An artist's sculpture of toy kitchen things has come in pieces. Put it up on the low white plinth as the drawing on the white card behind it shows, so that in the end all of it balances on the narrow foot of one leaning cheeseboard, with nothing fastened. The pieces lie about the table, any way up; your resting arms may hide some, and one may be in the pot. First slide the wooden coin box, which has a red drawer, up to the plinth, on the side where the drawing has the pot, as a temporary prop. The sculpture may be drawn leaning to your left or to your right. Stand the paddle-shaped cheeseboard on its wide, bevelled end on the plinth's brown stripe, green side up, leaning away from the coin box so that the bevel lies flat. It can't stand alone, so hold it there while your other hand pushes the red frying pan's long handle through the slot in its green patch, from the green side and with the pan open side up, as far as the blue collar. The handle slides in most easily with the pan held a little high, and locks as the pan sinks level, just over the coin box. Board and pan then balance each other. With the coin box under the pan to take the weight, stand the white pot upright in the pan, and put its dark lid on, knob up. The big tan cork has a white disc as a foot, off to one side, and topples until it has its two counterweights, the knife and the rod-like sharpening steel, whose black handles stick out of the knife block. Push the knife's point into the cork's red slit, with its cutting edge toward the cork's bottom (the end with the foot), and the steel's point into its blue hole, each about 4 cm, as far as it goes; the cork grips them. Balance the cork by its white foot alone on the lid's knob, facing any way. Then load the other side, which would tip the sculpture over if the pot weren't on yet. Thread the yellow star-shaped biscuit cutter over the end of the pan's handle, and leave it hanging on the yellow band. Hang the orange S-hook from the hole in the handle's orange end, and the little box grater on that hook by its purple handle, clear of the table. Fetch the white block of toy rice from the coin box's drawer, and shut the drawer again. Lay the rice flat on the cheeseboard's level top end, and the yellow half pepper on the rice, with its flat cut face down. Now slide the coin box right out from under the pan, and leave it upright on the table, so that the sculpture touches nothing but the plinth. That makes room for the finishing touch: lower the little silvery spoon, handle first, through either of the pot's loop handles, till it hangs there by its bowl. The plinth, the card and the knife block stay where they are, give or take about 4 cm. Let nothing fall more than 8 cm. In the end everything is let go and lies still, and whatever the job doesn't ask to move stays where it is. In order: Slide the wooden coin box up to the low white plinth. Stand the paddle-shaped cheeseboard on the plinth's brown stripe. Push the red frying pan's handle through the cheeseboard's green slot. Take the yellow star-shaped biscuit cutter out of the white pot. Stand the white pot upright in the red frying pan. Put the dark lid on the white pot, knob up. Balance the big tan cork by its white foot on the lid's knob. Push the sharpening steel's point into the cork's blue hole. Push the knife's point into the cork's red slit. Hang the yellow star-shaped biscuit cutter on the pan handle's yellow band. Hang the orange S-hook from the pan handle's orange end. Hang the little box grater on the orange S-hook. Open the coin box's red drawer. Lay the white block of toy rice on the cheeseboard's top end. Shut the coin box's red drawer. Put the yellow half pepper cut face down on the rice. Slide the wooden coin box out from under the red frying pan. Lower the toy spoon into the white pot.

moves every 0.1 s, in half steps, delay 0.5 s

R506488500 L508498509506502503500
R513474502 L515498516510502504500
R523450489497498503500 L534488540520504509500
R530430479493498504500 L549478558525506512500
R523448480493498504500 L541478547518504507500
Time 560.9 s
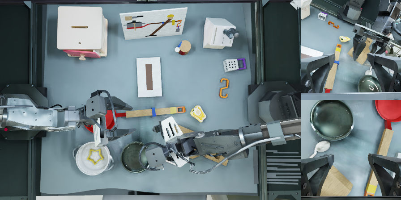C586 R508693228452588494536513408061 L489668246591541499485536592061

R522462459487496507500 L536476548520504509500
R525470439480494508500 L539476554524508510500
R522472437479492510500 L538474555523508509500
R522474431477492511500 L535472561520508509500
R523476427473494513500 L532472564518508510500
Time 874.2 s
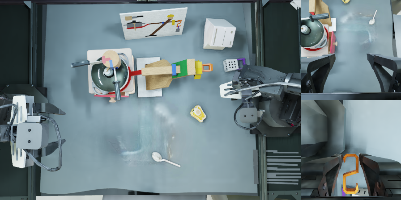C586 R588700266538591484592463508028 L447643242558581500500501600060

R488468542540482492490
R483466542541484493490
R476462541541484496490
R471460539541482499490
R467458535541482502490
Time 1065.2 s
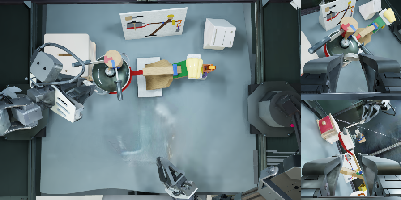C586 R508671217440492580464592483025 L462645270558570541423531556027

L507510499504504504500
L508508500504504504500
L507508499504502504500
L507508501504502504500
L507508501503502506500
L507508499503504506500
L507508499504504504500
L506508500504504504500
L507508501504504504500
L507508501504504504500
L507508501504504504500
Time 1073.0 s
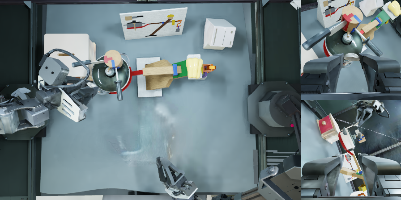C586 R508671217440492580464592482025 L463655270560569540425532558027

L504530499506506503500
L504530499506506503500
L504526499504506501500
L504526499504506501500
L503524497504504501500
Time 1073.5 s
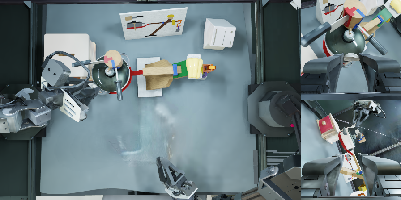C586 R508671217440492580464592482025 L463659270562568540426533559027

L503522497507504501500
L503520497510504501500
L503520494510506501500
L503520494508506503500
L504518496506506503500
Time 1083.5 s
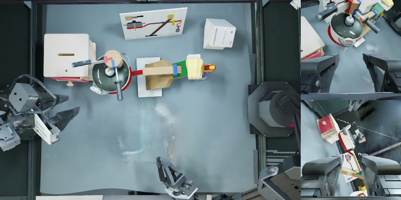C586 R508671217440492580464592483025 L449654258565564541429533562044

L509498494
done
